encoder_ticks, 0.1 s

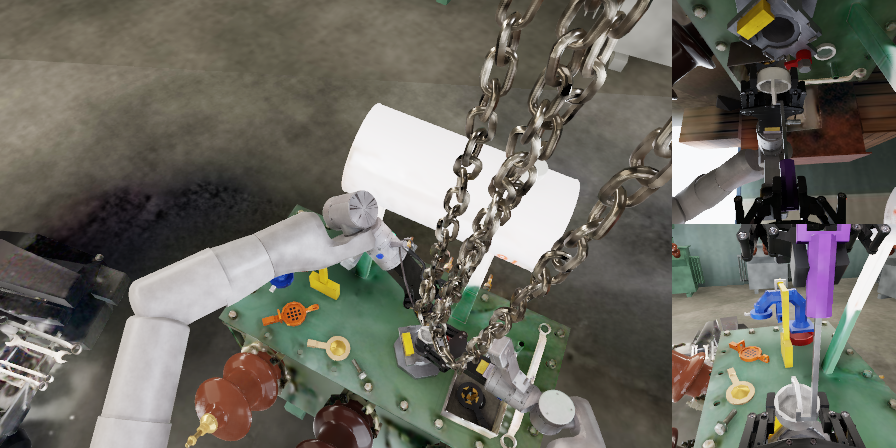R joints 52 36 -76 -61 61 -18 50, 510 -41 148, 22 97 -14, 98 -22 0, 39. L joints -99 20 107 -53 112 -9 66, 524 -30 271, -9 -75 -65, 99 -13 2, 15. Camera 149 0 1107, 47 22 -86, 43 -90 0
2636,2463,1189,1355,2746,1841,2618,39,926,2272,3271,1442,3326,1941,2797,15

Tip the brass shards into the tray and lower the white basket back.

2644,2447,1192,1385,2752,1839,2633,0,926,2272,3271,1442,3326,1941,2797,0
